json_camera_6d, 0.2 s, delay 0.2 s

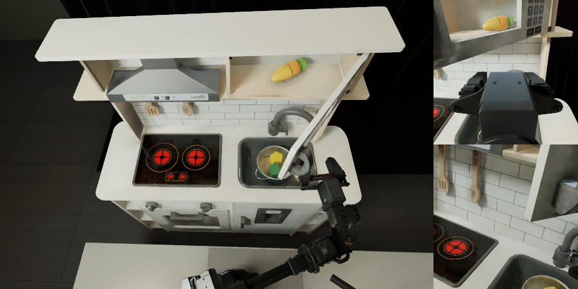R 215 45 547, -9 -83 55, 100 -9 4, 50. Camera 797, -7 -50 -86
{"arm": {"position": [0.215, 0.045, 0.547], "rotation": [-0.017, -0.555, -0.832, 0.996, -0.086, 0.037], "gripper": 0.050}}

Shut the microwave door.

{"arm": {"position": [0.236, 0.006, 0.512], "rotation": [-0.041, -0.400, -0.916, 0.981, -0.190, 0.039], "gripper": 0.051}}
